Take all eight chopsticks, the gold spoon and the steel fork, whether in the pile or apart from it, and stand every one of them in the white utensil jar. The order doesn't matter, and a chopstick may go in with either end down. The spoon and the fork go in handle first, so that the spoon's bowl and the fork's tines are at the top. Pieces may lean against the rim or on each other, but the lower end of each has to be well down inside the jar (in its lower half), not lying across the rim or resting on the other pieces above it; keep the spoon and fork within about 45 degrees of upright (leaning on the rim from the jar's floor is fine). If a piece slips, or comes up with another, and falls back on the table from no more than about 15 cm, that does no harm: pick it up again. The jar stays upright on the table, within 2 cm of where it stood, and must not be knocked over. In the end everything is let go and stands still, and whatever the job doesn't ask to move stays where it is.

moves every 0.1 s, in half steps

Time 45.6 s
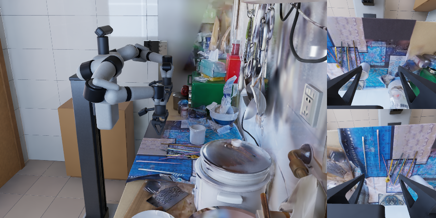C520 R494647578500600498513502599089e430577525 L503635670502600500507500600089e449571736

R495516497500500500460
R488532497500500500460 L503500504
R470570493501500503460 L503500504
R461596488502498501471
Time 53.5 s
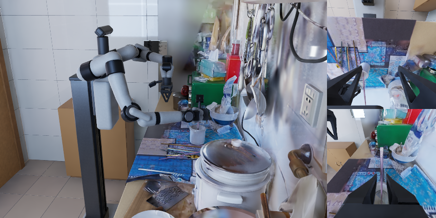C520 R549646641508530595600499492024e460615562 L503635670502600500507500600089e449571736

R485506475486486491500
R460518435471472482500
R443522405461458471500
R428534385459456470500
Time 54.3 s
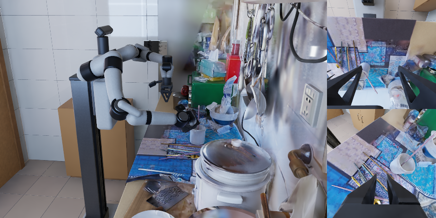C520 R524657603484572568584474548025e450602542 L503635670502600500507500600089e449571736

R408546384465464479500
R408550386465464479500
R411548388466464478500
R413544389465462477500
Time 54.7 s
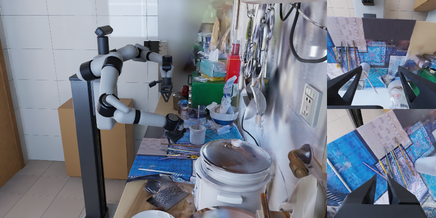C520 R506667580482589542562477575025e439594532 L503635670502600500507500600089e449571736

R411546388465462477500
R415542389462458473500
R413544393458454472500
R428542422465458477500
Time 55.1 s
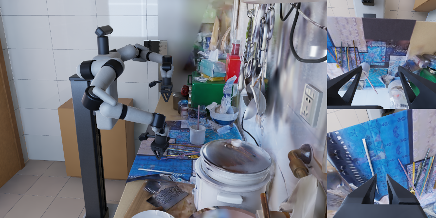C520 R491676558494599510531492595025e428585526 L503635670502600500507500600089e449571736

R443542442469464481500
R472536476485482489500
R486532498
R501518503
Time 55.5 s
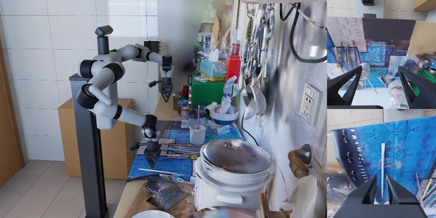C520 R485683553499600499519501598025e424583524 L503635670502600500507500600089e449571736

R502506505
R503498504
R503498504
hold
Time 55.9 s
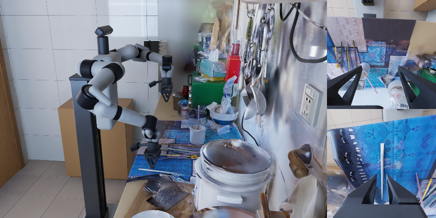C520 R485683553500600500520500598025e424584525 L503635670502600500507500600089e449571736

hold
R502512501
R504524500
R502528501
R497526505
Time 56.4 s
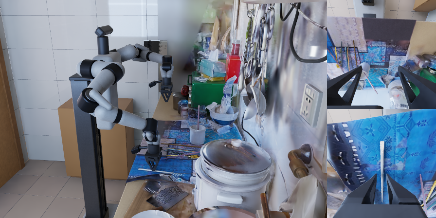C520 R487687553500600500520500598025e424588525 L503635670502600500507500600089e449571736

R498518504
R497514501
R497508501
R498506499
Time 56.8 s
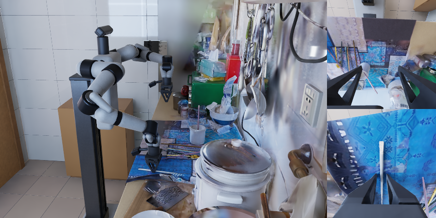C520 R487689553500600500520500598025e424590526 L503635670502600500507500600089e449571736

R497504501500498500475
R498504499500498500475
R497504501500500500489
R497502501499500502495
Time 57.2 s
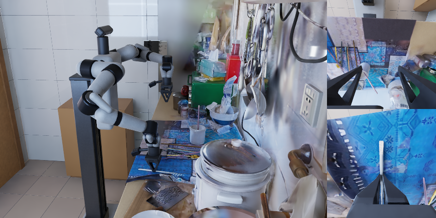C520 R487690553501600500519500598006e424591526 L503635670502600500507500600089e449571736

R497502501499500502495
R497502501500500500495
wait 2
R496502503
hold
R499486502
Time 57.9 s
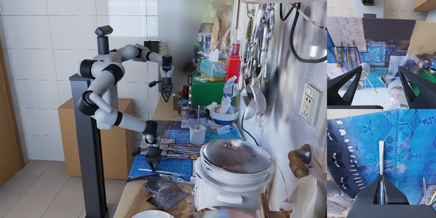C520 R487689553500600500519500598006e424590526 L503635670502600500507500600089e449571736

R499472502
R518440522508510506495
R537416539513518510495
R562398562521524512495
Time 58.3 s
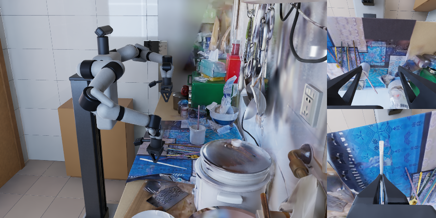C520 R488680559495600507527495596006e425586525 L503635670502600500507500600089e449571736

R568398576527532517495
R570402590530534521495
R576402593530536521495
R578404594530536521495
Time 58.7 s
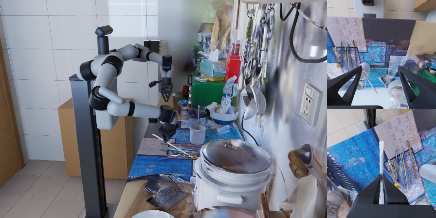C520 R502658579483592534555480581006e436587529 L503635670502600500507500600089e449571736

R575408595532536522495
R572412600534536522495
R572416602533538524495
R572420605535538525495
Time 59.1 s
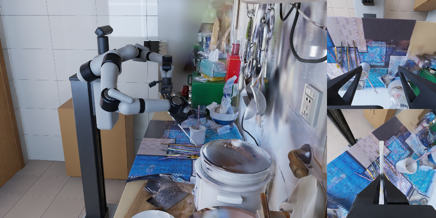C520 R517641599481577561579475556006e445590534 L503635670502600500507500600089e449571736

R573422607535538523495
R576428611536540526495e550516539
R579430614538542527495e552518544
R580440617538542527495
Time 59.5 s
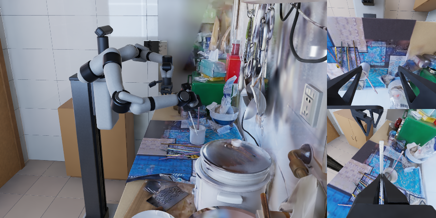C520 R533628621490554583596483523006e454595542 L503635670502600500507500600089e449571736

R579444619539542525495
R568458605534538522495
R558470589530532521495
R540498556522522515495
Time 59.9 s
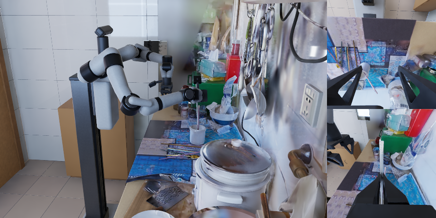C520 R546620641505534594600496496006e462602553 L503635670502600500507500600089e449571736

R522518533514512509495
R511544505505506504495
R504564491
R497574488
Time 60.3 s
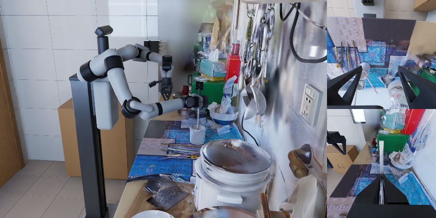C520 R548630642509530595600499490005e462607557 L503635670502600500507500600089e449571736

R494576489
R495562491
R497552492
R497534496
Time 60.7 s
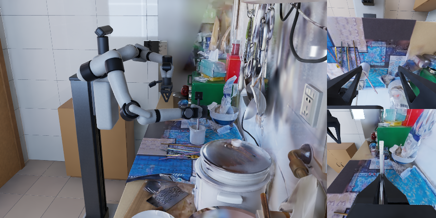C520 R548642640509530595600500490005e460611559 L503635670502600500507500600089e449571736

R498520499
R500506500
R499502502
R497500501
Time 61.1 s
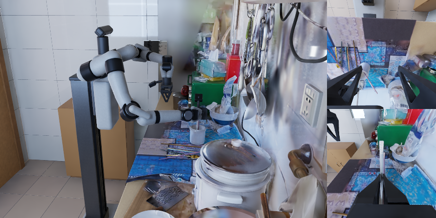C520 R547644640509530595600500490005e460612559 L503635670502600500507500600089e449571736

hold
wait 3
R500500500500500500521
R501500498500500500521
R496502494494494495516
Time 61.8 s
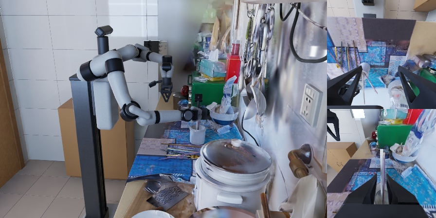C520 R547645640508530595600499491024e460612559 L503635670502600500507500600089e449571736

R491504491487486490500
R482516476474472481500
R473526468464460474500
R464538463458454472500
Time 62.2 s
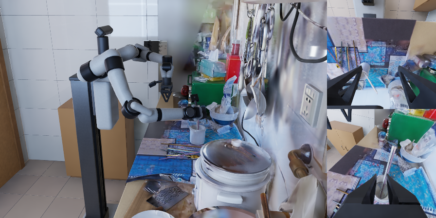C520 R542649636493548587597484516025e462608558 L503635670502600500507500600089e449571736

R459544465455454468500
R453552469455452468500
R450554470455452468500
R450554470455452468500
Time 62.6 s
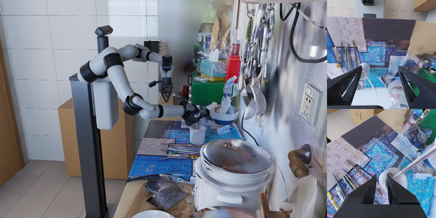C520 R531661630481577561580475555025e464602556 L503635670502600500507500600089e449571736

R449552472457452469500
R454550476457452469500
R456550477458452467500
R462544482458452467500
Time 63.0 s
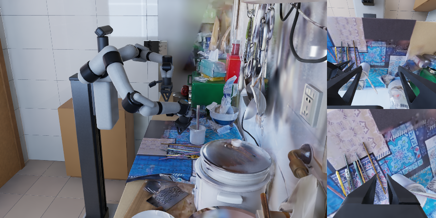C520 R522671626484594531552482583025e464599555 L503635670502600500507500600089e449571736

R467538485458452467500
R479532488466460473500
R487530494473466477500
R496528498486482487500
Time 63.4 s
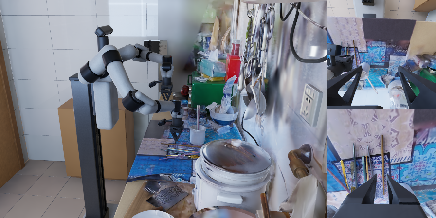C520 R516680621499600501524499597025e464598556 L503635670502600500507500600089e449571736

R498524510497494496500
R502514510
R501508503e495514502
R503502504e496510500
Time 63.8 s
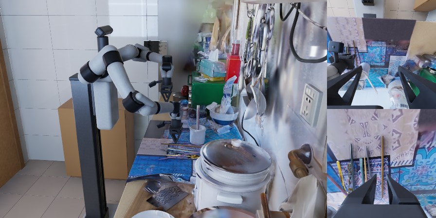C520 R516683622500600499520501598025e464600557 L503635670502600500507500600089e449571736

hold
R498500504
R498500504
R500498504
R500498504
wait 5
R499512502502498501500
R498524504502494501500
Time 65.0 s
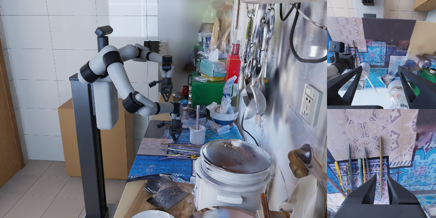C520 R515684623500600500519500598025e464601558 L503635670502600500507500600089e449571736

R498530499
R500528496
R502520496
R501514498
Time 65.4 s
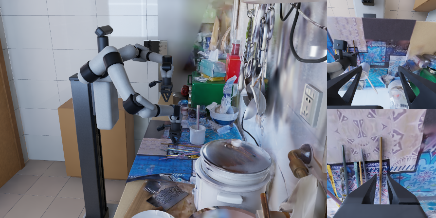C520 R515689623500600500517500598025e464603559 L503635670502600500507500600089e449571736

R502510496
R503508495
R503506495498502499474
R503504495498500499474
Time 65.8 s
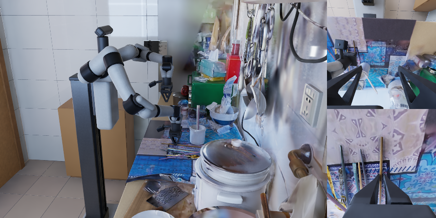C520 R515690624500600500517500598008e464603560 L503635670502600500507500600089e449571736

R503504495500500500489
R503504495
R503504495
R501504494
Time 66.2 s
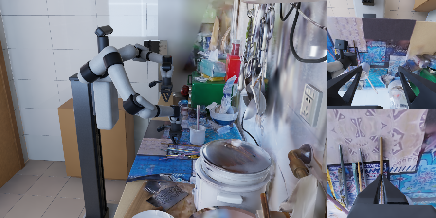C520 R515690624500600501517499598005e464603560 L503635670502600500507500600089e449571736

R501502494
R502502496
hold
R500502496
R500502496
hold
R501488498
R501476498
R509440504508510506496
R517408515518520513496
R540380523529534518496
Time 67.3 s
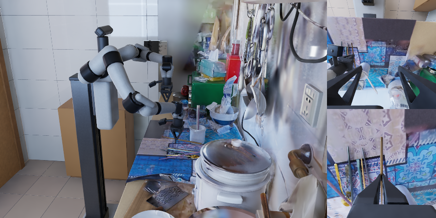C520 R517678625492599510529492595005e464600557 L503635670502600500507500600089e449571736

R546376524536542526496
R545382526539544529496
R543390527539544529496
R539402525538544531496
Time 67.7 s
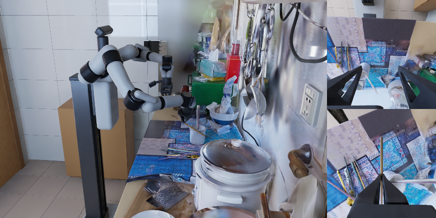C520 R527654631481588543561476576005e466596555 L503635670502600500507500600089e449571736

R539406525540544532496
R541412526541544530496
R537418529541544530496
R538428533543544531496
